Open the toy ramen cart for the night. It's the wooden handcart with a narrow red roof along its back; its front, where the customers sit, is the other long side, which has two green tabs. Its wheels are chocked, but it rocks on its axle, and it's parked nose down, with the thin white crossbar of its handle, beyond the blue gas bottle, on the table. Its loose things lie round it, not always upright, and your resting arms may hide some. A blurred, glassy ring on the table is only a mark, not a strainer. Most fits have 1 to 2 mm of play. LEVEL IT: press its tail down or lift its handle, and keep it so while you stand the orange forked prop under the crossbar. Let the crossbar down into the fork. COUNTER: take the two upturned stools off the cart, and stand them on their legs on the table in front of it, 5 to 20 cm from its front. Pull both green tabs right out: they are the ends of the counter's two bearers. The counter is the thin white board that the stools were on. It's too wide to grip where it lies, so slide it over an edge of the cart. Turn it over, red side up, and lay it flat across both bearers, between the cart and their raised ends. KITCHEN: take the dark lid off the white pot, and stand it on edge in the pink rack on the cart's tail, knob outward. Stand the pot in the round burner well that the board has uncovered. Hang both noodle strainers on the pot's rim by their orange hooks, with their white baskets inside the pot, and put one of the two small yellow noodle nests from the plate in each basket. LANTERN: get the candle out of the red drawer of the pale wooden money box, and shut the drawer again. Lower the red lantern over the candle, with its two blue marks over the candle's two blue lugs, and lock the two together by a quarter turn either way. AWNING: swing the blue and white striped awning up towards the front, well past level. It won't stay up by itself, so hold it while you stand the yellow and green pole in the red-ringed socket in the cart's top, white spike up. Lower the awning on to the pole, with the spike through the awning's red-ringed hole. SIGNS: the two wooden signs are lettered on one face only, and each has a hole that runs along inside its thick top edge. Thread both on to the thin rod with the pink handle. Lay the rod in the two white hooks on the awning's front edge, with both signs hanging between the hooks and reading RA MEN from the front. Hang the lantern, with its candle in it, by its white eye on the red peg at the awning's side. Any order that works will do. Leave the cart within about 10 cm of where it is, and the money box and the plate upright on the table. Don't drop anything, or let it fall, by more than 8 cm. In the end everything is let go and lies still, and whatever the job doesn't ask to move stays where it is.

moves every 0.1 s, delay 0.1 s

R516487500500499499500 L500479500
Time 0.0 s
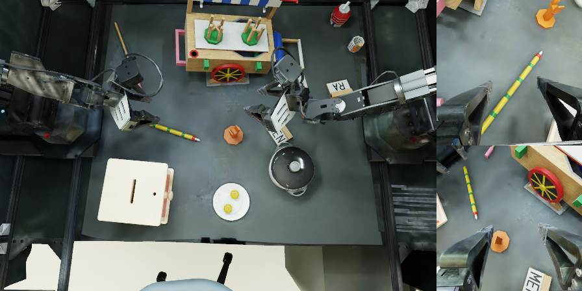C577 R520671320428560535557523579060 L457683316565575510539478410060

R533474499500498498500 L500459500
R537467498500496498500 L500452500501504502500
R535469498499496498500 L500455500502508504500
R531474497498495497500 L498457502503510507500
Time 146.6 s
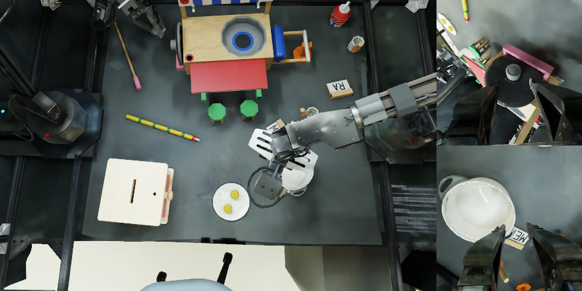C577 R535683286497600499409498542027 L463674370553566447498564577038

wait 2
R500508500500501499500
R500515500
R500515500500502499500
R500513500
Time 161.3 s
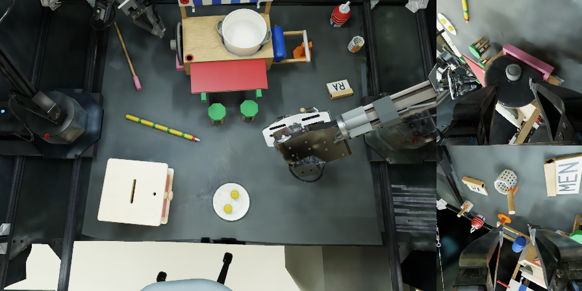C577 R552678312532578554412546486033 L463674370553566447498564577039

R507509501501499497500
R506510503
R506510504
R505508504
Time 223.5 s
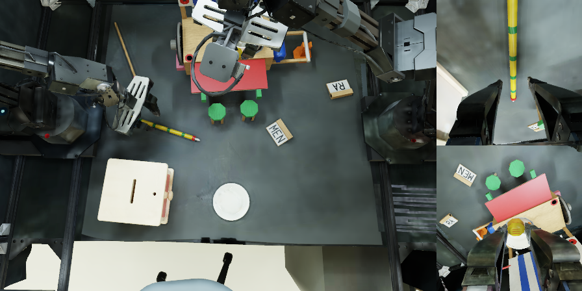C577 R508629328497600500407497536022 L457693313525596490533501594033

R500520537500503498490
R501513529500503498490
R502516527500503499490
R501523527500502498490
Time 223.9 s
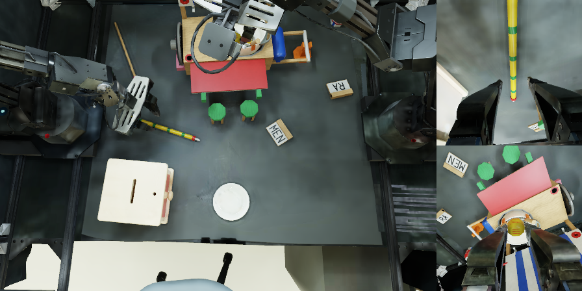C577 R508634338498600500408498539022 L457693313525596490533501594033

R501527532500503499490
R503516526500503499490
R503517525500503500490
R502522525500502499490
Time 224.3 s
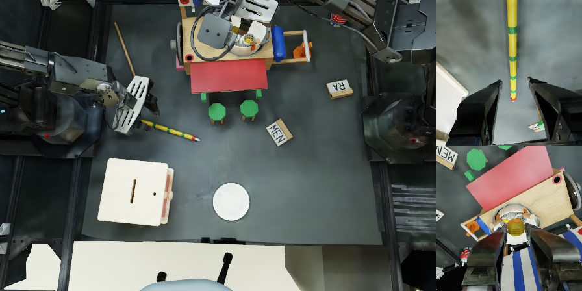C577 R508640347498600500409499541022 L457693313525596490533501594033

R502528529501502500490
R503521522
R503520519500503499490
R502519516
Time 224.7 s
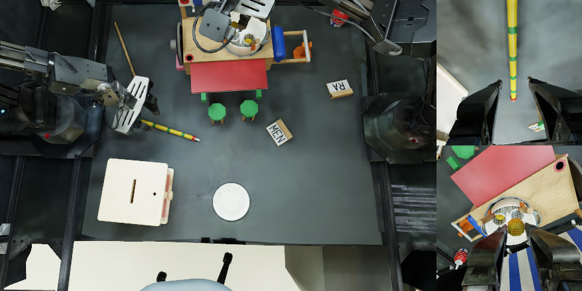C577 R508649356498600500410498543022 L457693313525596490533501594033

R502521516
R502522516
R502521513499502498490
R502518510
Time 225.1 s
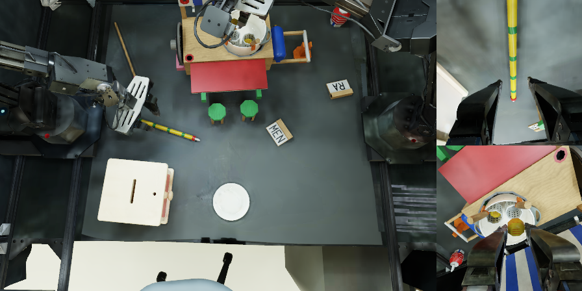C577 R508653361497600501410497544022 L457693313525596490533501594033

R502517507
R502513504
R502513502
R502515501
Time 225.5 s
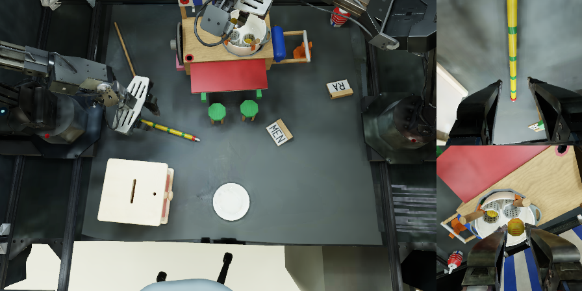C577 R508655362497600501411497545022 L457693313525596490533501594033

R502516501
R502516501
R502512501
R502508501
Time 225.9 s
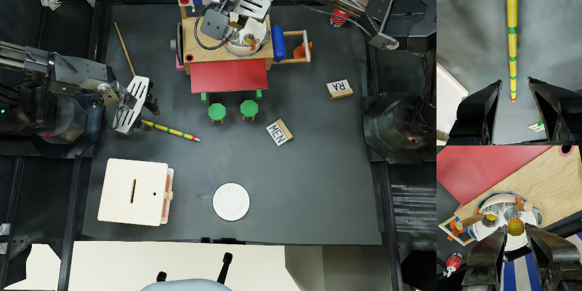C577 R508658362498600501411498545022 L457693313525596490533501594033

R503507500
R503507500
R503506501
R502505501
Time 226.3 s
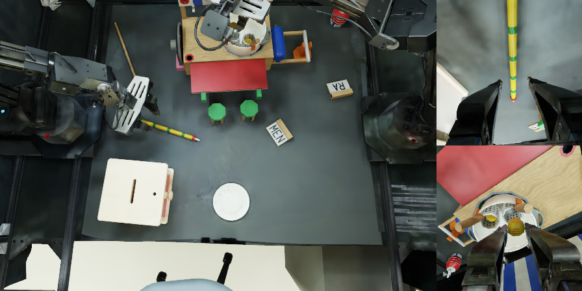C577 R508659362498600500411498545022 L457693313525596490533501594033

R502504501
R501504500
R501503500
hold
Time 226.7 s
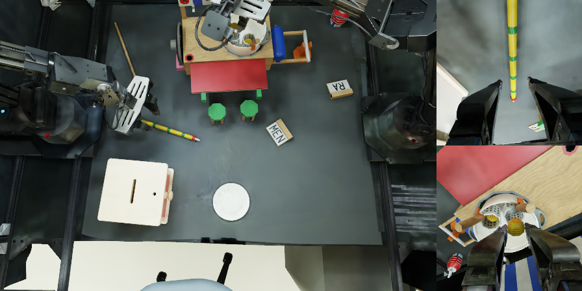C577 R509660362499600500411499545022 L457693313525596490533501594033

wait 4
R500503500
R500506500
R500508500
R500507500
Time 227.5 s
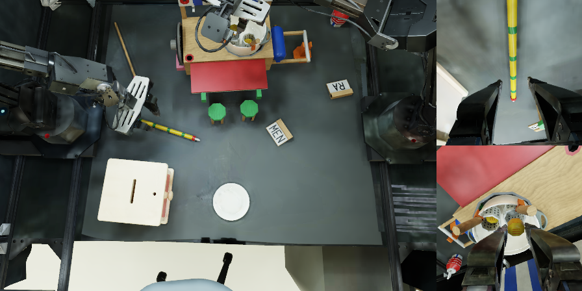C577 R509662363499600500411499545022 L457693313525596490533501594033

R500506500
R501506500
R501507499
R500505500
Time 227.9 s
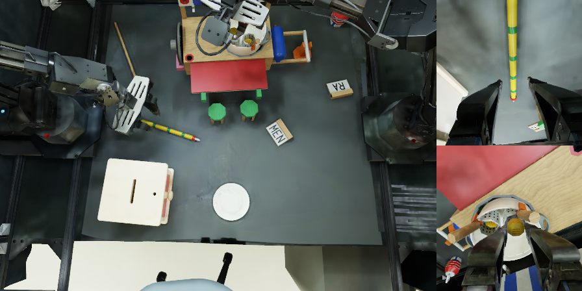C577 R509665362499600500411500545022 L457693313525596490533501594033

hold
hold
hold
hold
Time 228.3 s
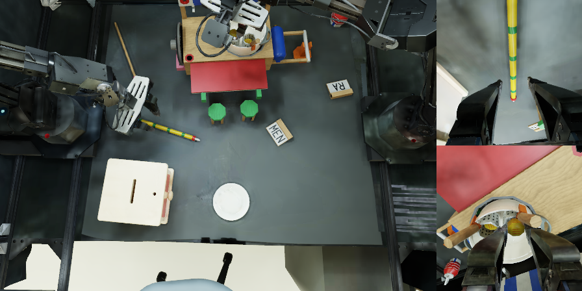C577 R509666363499600500411499545022 L457693313525596490533501594033

hold
hold
R500498500
R501498500
R500498499
hold
R501498500
R500498499
R500498499
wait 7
R500500501501500500514
R500500500500500500508
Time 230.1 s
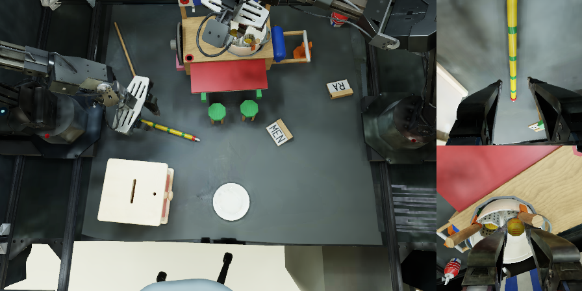C577 R509666363499600500411499545025 L457693313525596490533501594033

R500500500
hold
hold
hold
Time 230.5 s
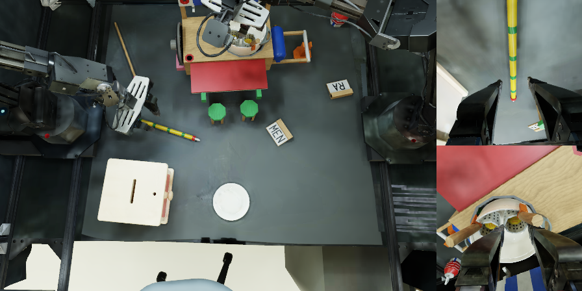C577 R509666363499600500411499545030 L457693313525596490533501594033

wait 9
R500502500
hold
hold
hold
R501489500 L502509499
R501479500 L503516499
R500481500 L502515498
R497483497 L500514498
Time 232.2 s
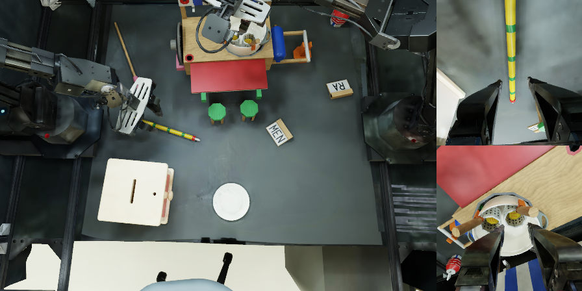C577 R509660362499600500411499545030 L459696313526596490533501594033

R496486496 L498514498
R496487495 L498513498
R496490494 L497512498
R495492493 L497510497
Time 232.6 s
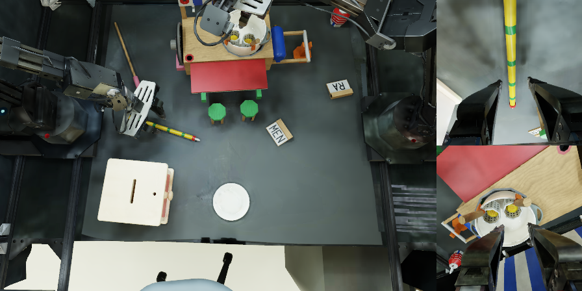C577 R508655363499600500411499545030 L460699312526596490533501594033

R495493493 L496509498
R495494493 L496508498
R496494493 L496508498
R496494493 L496508498
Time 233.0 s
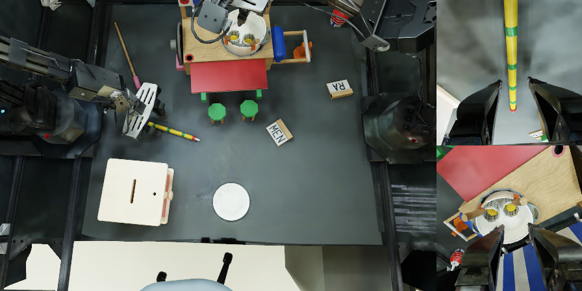C577 R507652362499600500411499545030 L461701312526596490533501594033

R497497494 L496506498
R497500494 L495505499
R497502495 L495503499
R497502496 L495503499
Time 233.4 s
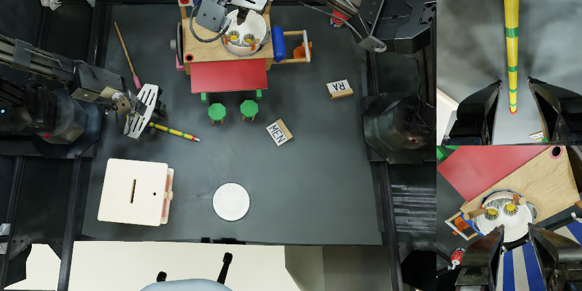C577 R507650361499600500411499545030 L461702312526596490533501594033

R498502496 L495503499
R498501496 L495502499
R498502496 L496502499
R499502498 L497501499
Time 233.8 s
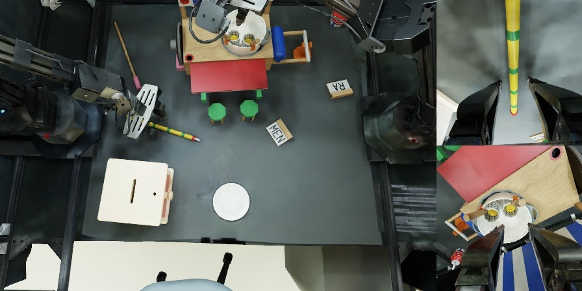C577 R507651360499600500411499545030 L460703312525596490533501594033

hold
hold
hold
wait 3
L500500500500500500466
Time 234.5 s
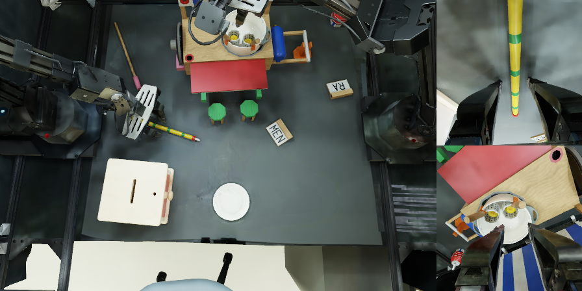C577 R506651360499600500411499545030 L460703312525596490533501594033

L500500500500500500466
L500500500500500500481
L500500500500500500490
L500500500500500500490
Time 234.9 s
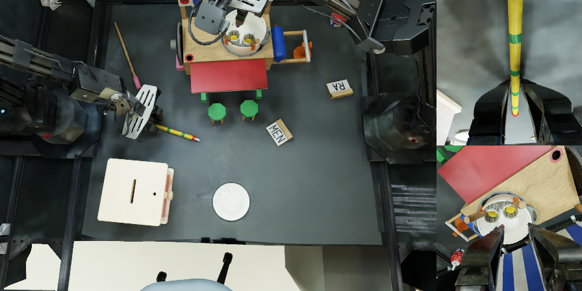C577 R506651360499600500411499545030 L460703312525596490534501594010

L500500501500500500490
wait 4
R513493496498502503494 L500486500
R525486491495505505494 L500471500
R530475491495506508500 L502464500
R535471495494508510500 L509468502501498493490
R537474496492509511500 L514474503501497488490
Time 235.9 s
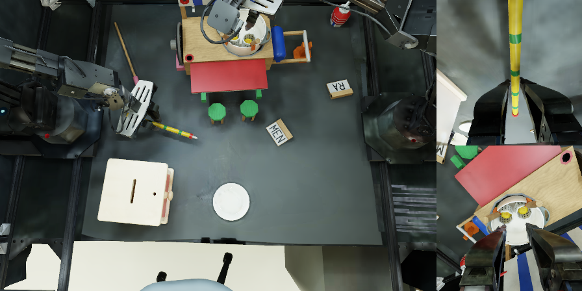C577 R515647356493600493413497550025 L459694312526596490533501594010

R535476496492509510500 L516479503500496486490
R536479499491509511500 L516479503500495485490
R538482501490510512500 L517477505500494483490
R529487503492508510500 L513482504500495487490
